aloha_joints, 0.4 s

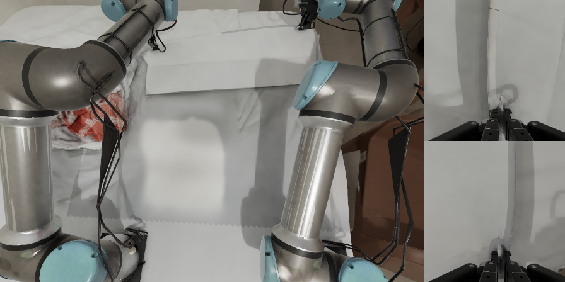R joints 79 -25 30 -109 -85 73, 950 -333 84, 26 4 -97, 96 12 26, 9. L joints 81 -38 53 -106 -92 -114, 827 304 67, 1 -4 -100, -96 -27 0, 9. Camera 81 1 757, 41 4 -91, 6 -100 -2
[1.412, -0.668, 0.921, -1.843, -1.611, -1.993, 0.10, 1.379, -0.440, 0.523, -1.900, -1.487, 1.269, 0.10]

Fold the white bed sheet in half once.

[1.409, -0.659, 0.919, -1.846, -1.603, -1.996, 0.00, 1.379, -0.430, 0.524, -1.912, -1.489, 1.270, 0.00]
